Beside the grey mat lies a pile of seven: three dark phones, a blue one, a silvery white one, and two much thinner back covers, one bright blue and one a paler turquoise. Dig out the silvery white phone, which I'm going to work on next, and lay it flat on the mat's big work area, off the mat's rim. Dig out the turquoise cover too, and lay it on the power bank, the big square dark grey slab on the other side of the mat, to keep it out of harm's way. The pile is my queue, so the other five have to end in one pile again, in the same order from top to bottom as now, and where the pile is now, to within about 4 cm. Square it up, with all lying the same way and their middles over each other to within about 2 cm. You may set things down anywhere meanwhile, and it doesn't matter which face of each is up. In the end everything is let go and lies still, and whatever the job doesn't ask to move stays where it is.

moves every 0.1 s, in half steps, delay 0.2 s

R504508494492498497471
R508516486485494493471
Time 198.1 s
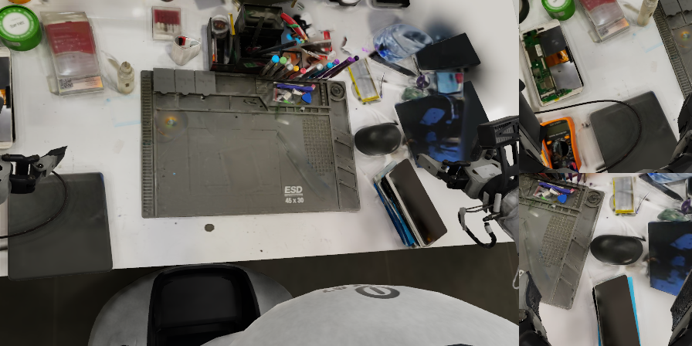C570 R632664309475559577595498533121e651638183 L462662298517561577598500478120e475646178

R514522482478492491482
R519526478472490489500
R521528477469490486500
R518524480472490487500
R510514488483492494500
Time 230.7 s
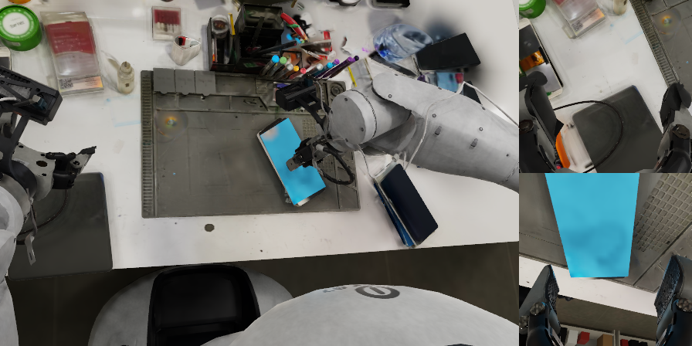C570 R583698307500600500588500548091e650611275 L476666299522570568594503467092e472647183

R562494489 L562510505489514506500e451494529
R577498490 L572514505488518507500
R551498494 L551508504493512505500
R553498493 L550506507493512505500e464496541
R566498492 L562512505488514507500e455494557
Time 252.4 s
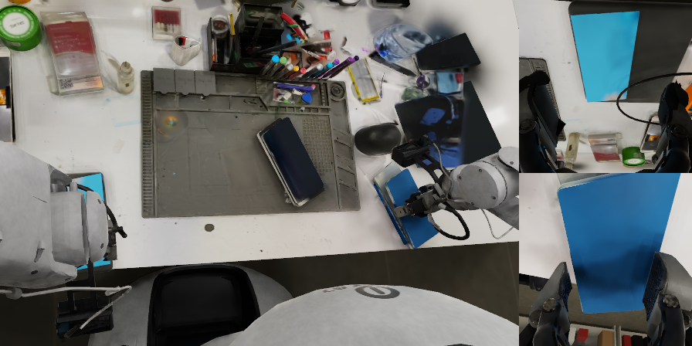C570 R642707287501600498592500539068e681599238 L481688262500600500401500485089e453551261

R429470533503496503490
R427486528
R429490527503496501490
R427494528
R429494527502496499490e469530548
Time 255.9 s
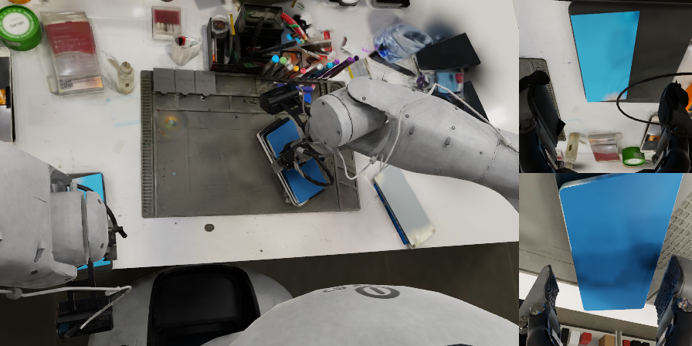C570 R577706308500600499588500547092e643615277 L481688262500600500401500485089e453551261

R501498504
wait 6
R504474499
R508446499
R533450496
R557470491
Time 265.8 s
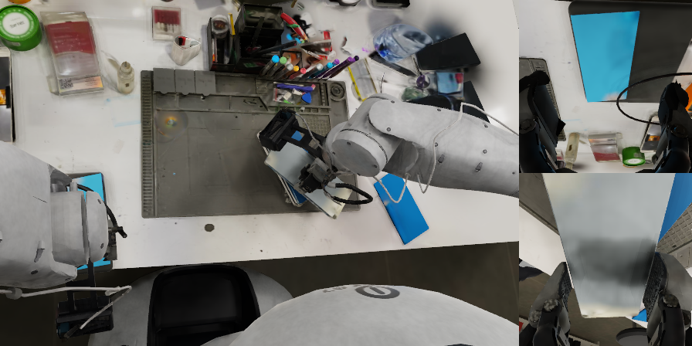C570 R576697299500600500559500581069e648609276 L481688262500600500401500485089e453551261

R453496507498494501490e456488525
R440498512498492501490e440486529
R424494520502490499490
R456496513
R456498508500496500490
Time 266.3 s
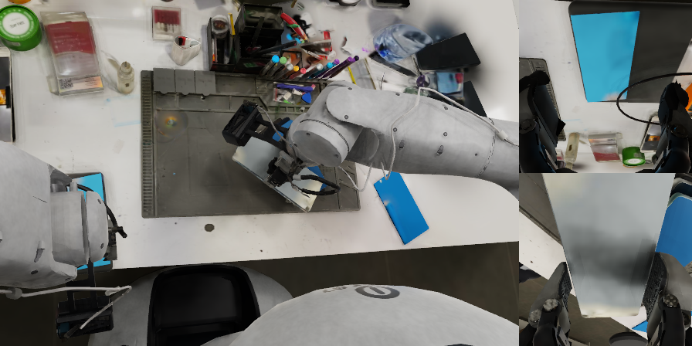C570 R563698301500600500554500584069e635609282 L481688262500600500401500485089e453551261

R440500512500494500490
R423502512499490503490
R453500507e453486511
R462516506500496500490e453492507
R456530514502494499490
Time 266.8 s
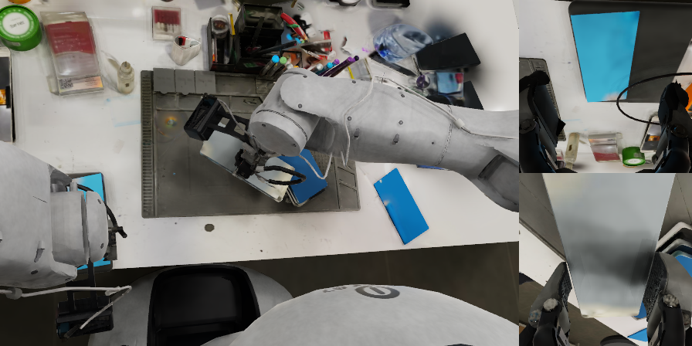C570 R549698303500600500548500588068e621610285 L481688262500600500401500485089e453551261

R458526507
R476530505
R485534506
R488536502
R491526504
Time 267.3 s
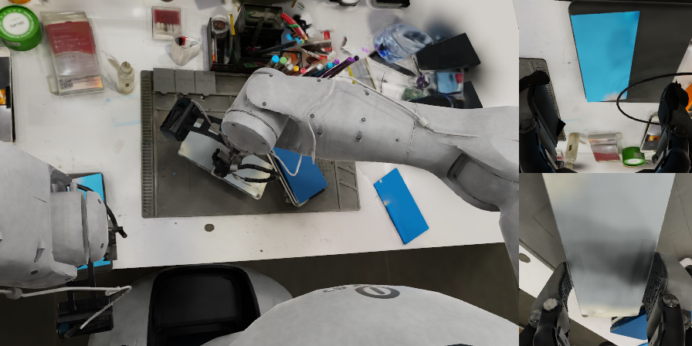C570 R541705305499600500545501589068e611612285 L481688262500600500401500485089e453551261

R495520504
R497516503
R499514503
R499512503
R499510503e489496500
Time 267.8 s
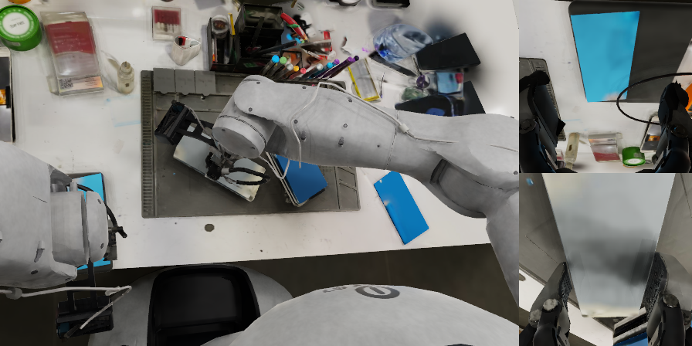C570 R540711305500600500545501589068e607615284 L481688262500600500401500485089e453551261

R498510501e489496500
R499508503
R497506503
R498504501500500500524
R498500501500498500524
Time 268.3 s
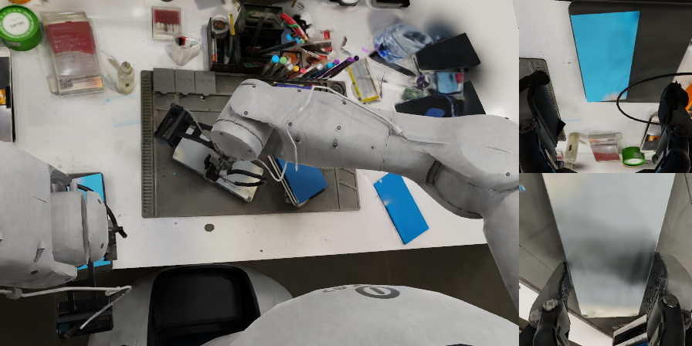C570 R540714306500600500545500589068e606616283 L481688262500600500401500485089e453551261

R498498501500500500519
hold
hold
hold
hold
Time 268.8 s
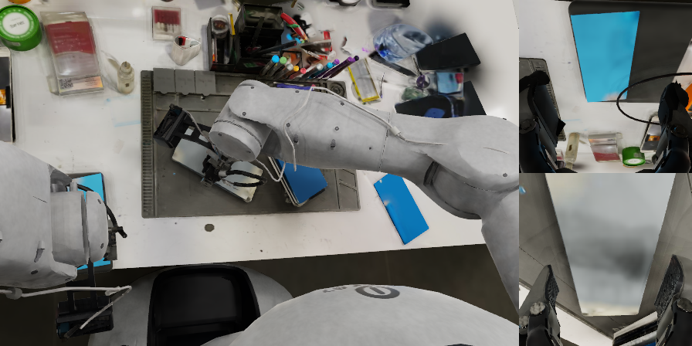C570 R539715305500600500545500589092e606615283 L481688262500600500401500485089e453551261

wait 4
R502474499
R503446501
R519416510
R537402512
R547422516503514501500
R547448516501530502500
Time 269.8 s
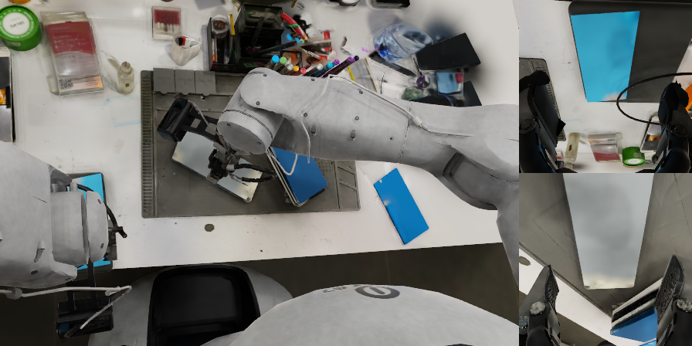C570 R543700306500600500545500589092e612609286 L481688262500600500401500485089e453551261

R554470514498536501500
R560476516500536500500
R568484515500534500500
R568490515500532500500
R547496512500522500500e538484494
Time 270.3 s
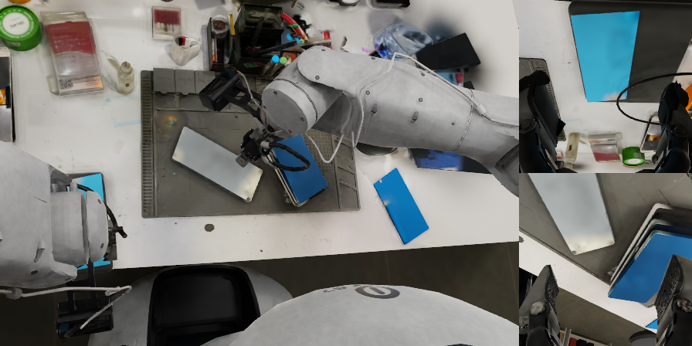C570 R557691310500600500570500572092e626603286 L481688262500600500401500485089e453551261

R538498511500518500500e530484495
R541496512502518499500
R542498510500518500500
R532498505500514500500
R523500504500510500500
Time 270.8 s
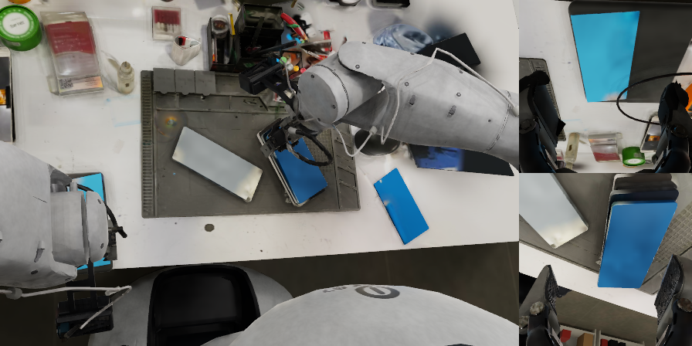C570 R567690313500600500581500559092e635601285 L481688262500600500401500485089e453551261

R517500504500508500500
R515500505500508500500
R514500503500506500500
R513500501501506502500
R511500502e510488498
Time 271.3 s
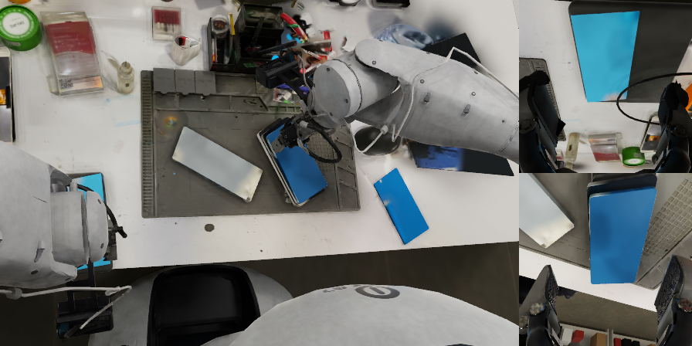C570 R572690314501600500586499551092e639601283 L481688262500600500401500485089e453551261

R513500501498506501500e506486500
R514500503
R510500505
R505502502
hold
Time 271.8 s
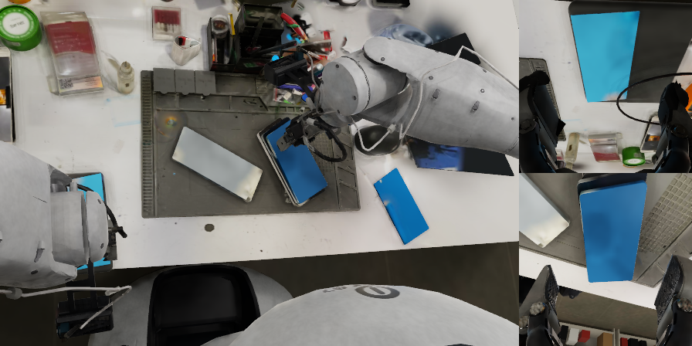C570 R574689314500600500588500548092e641600283 L481688262500600500401500485089e453551261

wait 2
R510522486
R515542471
R513536472
R508534482
R507534489
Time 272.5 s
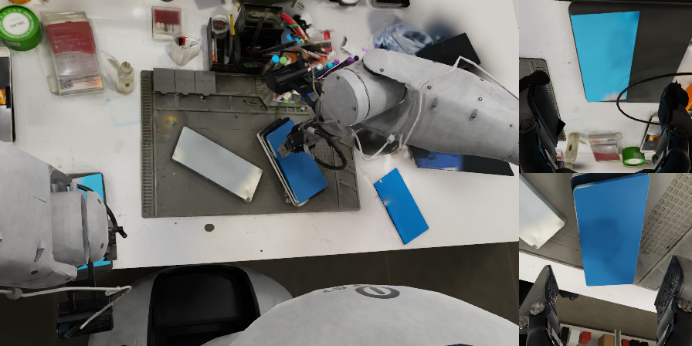C570 R576695310500600499588501548092e642602281 L481688262500600500401500485089e453551261

R510536486
R507530491502502499500
R505524496
R505522496
R504518499
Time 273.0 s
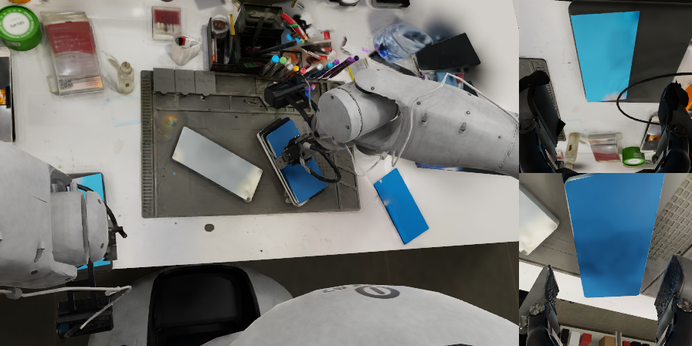C570 R577702308499600500588501547092e643605280 L481688262500600500401500485089e453551261

R502514499
R500512500
R500514500
R499514498
R499512498
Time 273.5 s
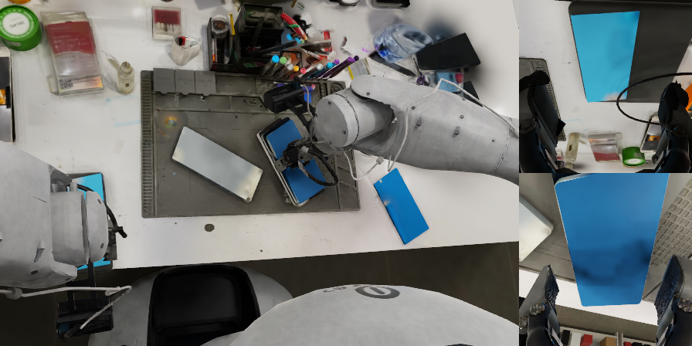C570 R578705308499600500589501547092e643607280 L481688262500600500401500485089e453551261

R500506500501498497460
R500502500501498497460
R498500501500498500473
R499500503500498500484
R501500502502500499484
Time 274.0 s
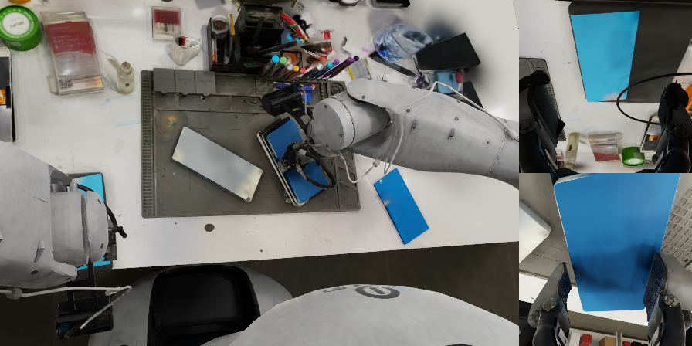C570 R578706307500600500588500547069e642608280 L481688262500600500401500485089e453551261

R501500502502500499484
hold
hold
hold
hold
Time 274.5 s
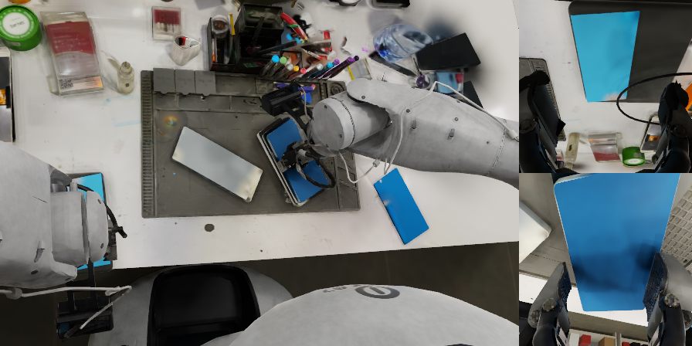C570 R578706308500600500588500547069e643607280 L481688262500600500401500485089e453551261

R504474499
R508448499
R533450496
R557468487
R569480480
R569486480
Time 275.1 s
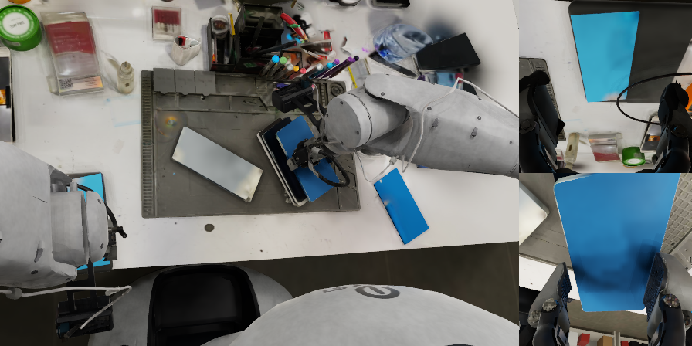C570 R582699306500600500588500547069e648604278 L481688262500600500401500485089e453551261

R569494480
R571498479e558500450
R544498487e538504464
R543500484
R557500481
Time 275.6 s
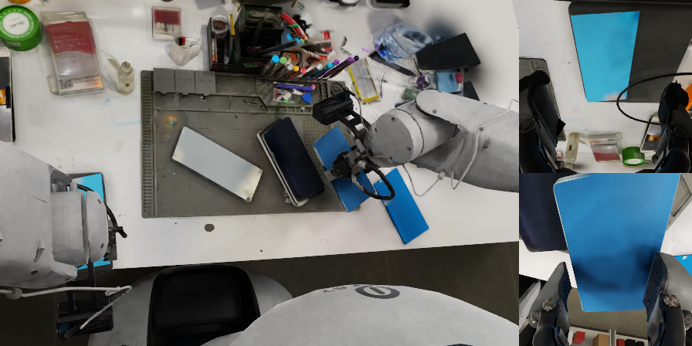C570 R599697302501600501588499547069e662600268 L481688262500600500401500485089e453551261

R574500481
R547498489
R544498487
R556498485
R574498481
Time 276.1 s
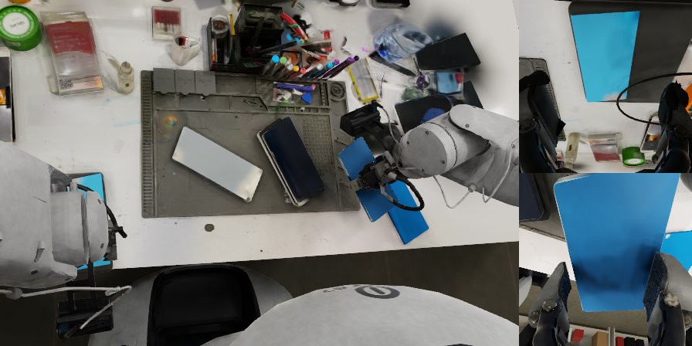C570 R612697298500600500588500547069e671599259 L481688262500600500401500485089e453551261

R547498489
R544500487e520502458
R556502483e525502448
R572506475
R545504483
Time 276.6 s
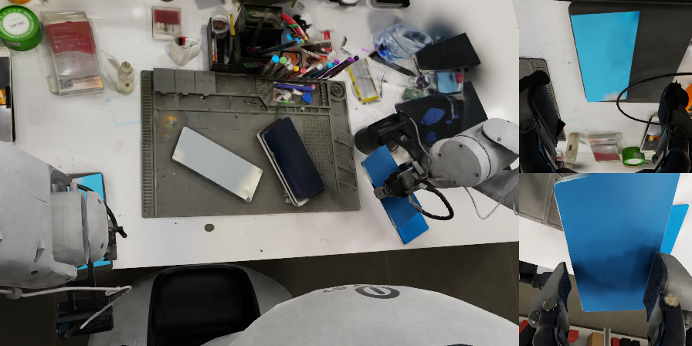C570 R626697294500600501588500548069e677597248 L481688262500600500401500485089e453551261

R540518487
R546532487
R547532484
R530534489
R517538494
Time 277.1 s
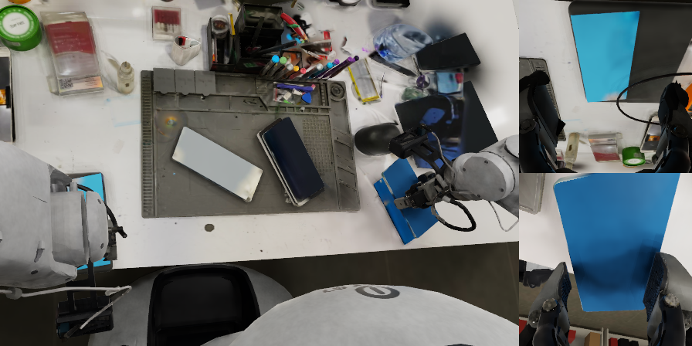C570 R639701291500600501588500548069e681597239 L481688262500600500401500485089e453551261

R512538493
R509528495
R505522496
R501520497
R499518498
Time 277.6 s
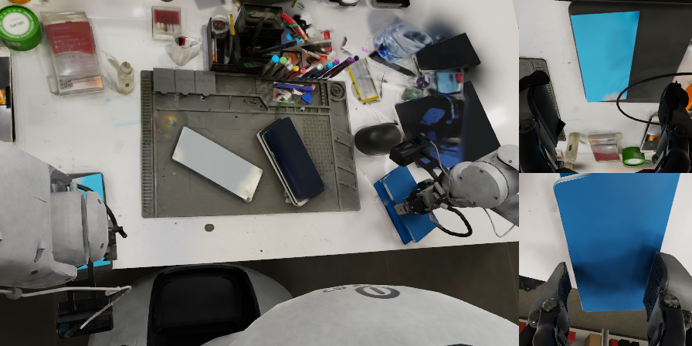C570 R643709289500600500588500547069e680598240 L481688262500600500401500485089e453551261

R499514498
R497512499
R497512499
R499512498
R499512498
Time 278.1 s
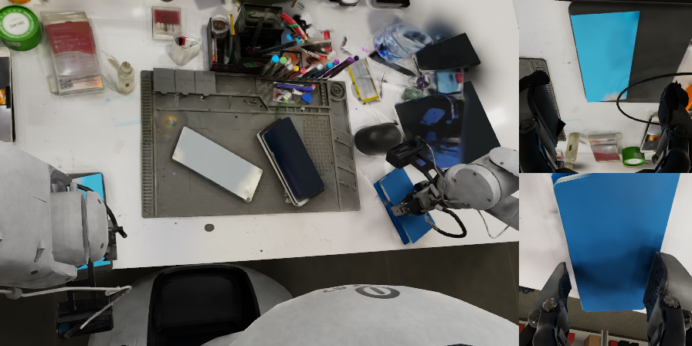C570 R643713289500600501588499547069e680599241 L481688262500600500401500485089e453551261

R497508497498500501524
R497504497498500501523
R497502497498500501518
R497502497
R497502497
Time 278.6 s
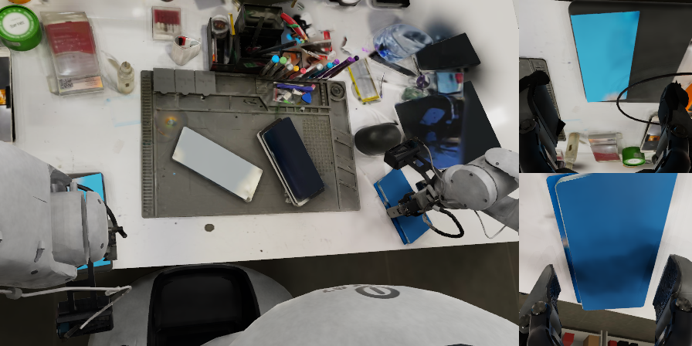C570 R644714290501600501588499548091e679600242 L481688262500600500401500485089e453551261

R497502497
R497500497
Re502506493
hold
hold
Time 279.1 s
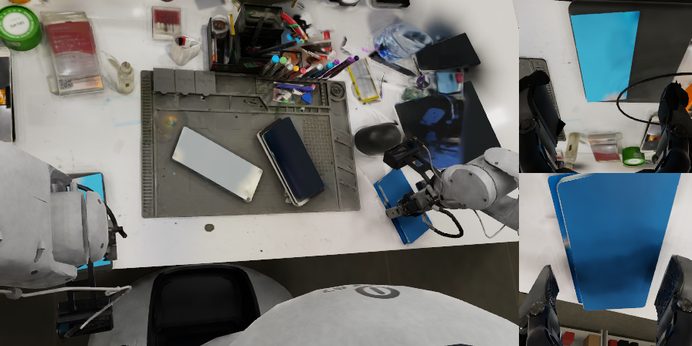C570 R643715289500600499588500547092e679600242 L481688262500600500401500485089e453551261

hold
R501498504
hold
hold
hold
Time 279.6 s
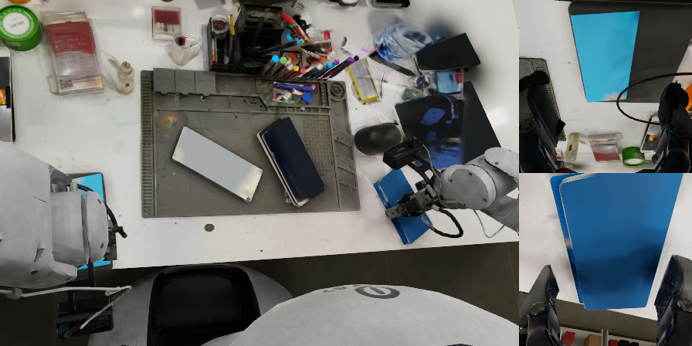C570 R643715289500600500588500547092e680600241 L481688262500600500401500485089e453551261

R500470500
R498440501
R474414516
R452402525
R435428531
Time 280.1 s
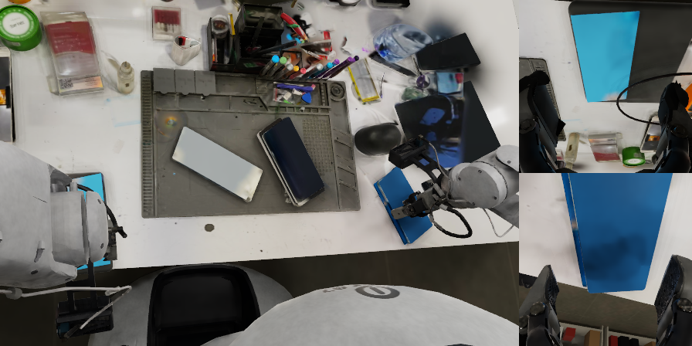C570 R643707288501600498588500547092e680599240 L481688262500600500401500485089e453551261

R430460531
R426476526
R448482520
R448490520e484518532
R438496521e475524542
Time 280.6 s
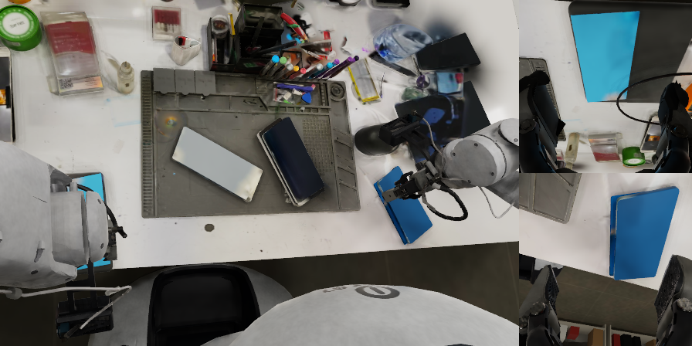C570 R627694295501600500588499548092e678599246 L481688262500600500401500485089e453551261

R426500524
R449500517
R447498518
R438498521
R424496525
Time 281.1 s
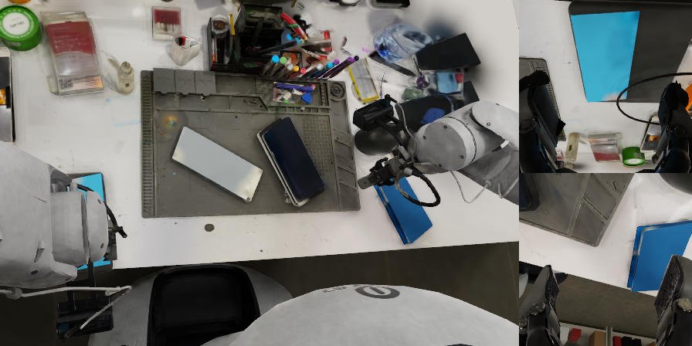C570 R615693300501600500588499547092e672602255 L481688262500600500401500485089e453551261

R447496518
R447496518
R438496521
R424494525
R447496518
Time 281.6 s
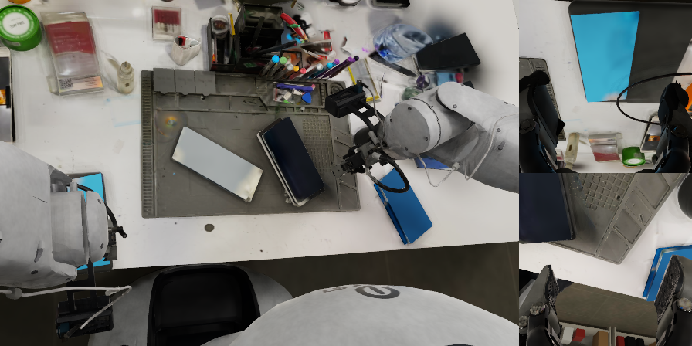C570 R599693306501600500588499547092e662605266 L481688262500600500401500485089e453551261

R447496518
R443496519e454492537
R441494520e454490537
R456496519
R466498513
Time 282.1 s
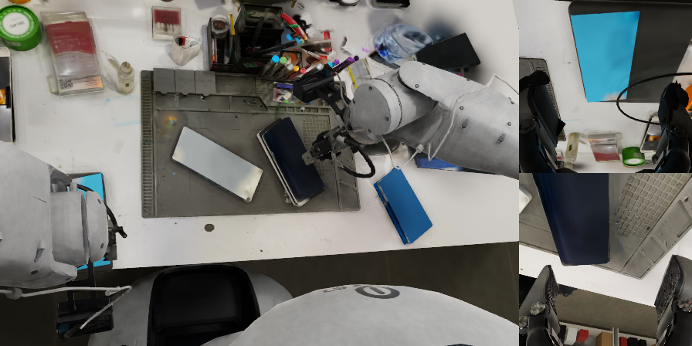C570 R586692310500600500588500548092e652606275 L481688262500600500401500485089e453551261

R471498507
R475498507
R477498507e482486513
R482498504e485484512
R487496505
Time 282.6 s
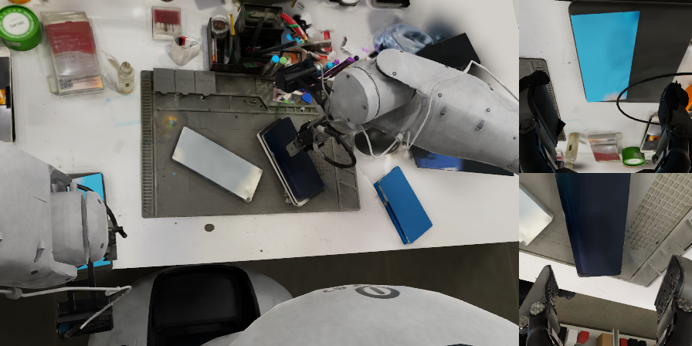C570 R579692313500600500588500548092e645606279 L481688262500600500401500485089e453551261

R486498503
R486498503
R486498503
R486498503
R489498500e492488507
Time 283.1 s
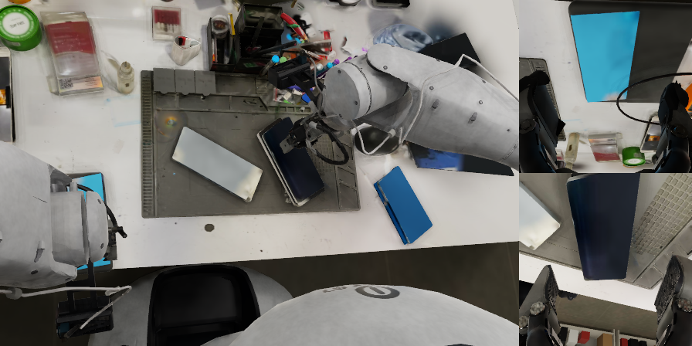C570 R576692314501600500588499548092e642605281 L481688262500600500401500485089e453551261

R493498498e498486505
hold
hold
hold
hold
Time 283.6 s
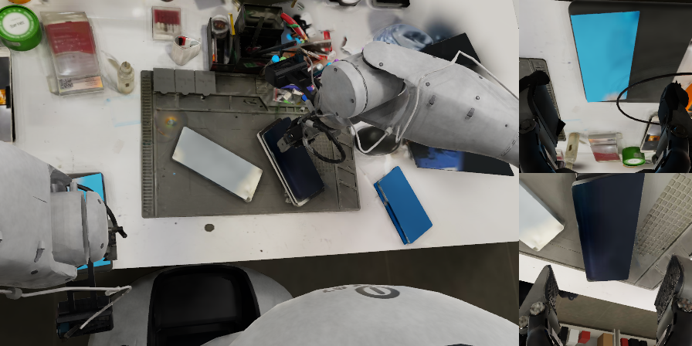C570 R575692314501600500588499548092e641603282 L481688262500600500401500485089e453551261

hold
hold
hold
R507522489
R511544479
R513538478
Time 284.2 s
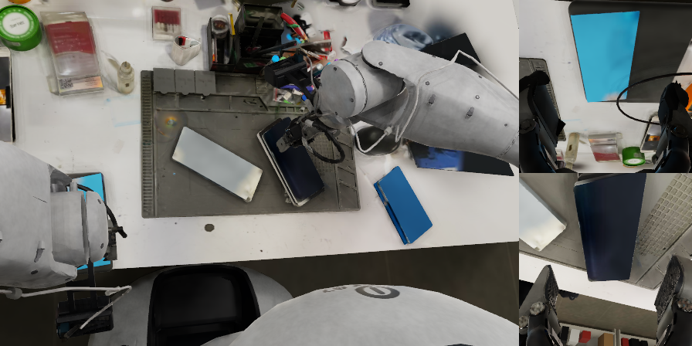C570 R574692314500600501588500547092e641604282 L481688262500600500401500485089e453551261

R511534485
R510536492
R511538489
R510530492
R507524495
